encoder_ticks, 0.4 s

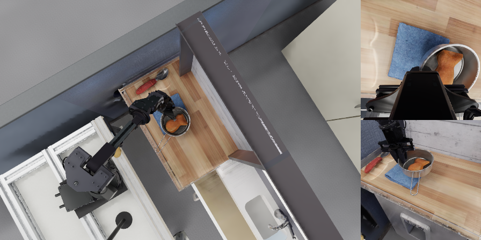R joints 30 12 22 -15 57 18, 274 134 61, 7 -18 -98, 35 -92 19, 4. Camera 278 20 956, 3 8 -100, 92 -39 0
2385,2183,2302,1883,2696,2258,4

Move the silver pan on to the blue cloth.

2433,2199,2277,1885,2710,2271,0
